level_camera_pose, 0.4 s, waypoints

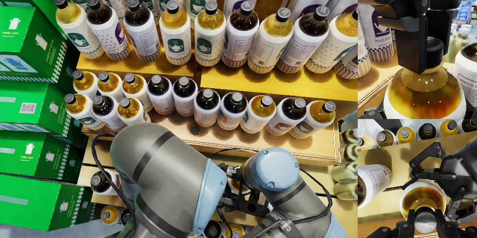R 142 739 54, 0 100 0, -96 0 28, 30. L 153 817 59, 87 34 36, 38 0 -93, 81. Camera 966, -7 95 32, 100 7 0
R535685264500600500404500528030 L538704265587534536538500407081

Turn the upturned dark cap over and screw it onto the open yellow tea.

R535684264500600500404500528050 L538704265587534536538500407041
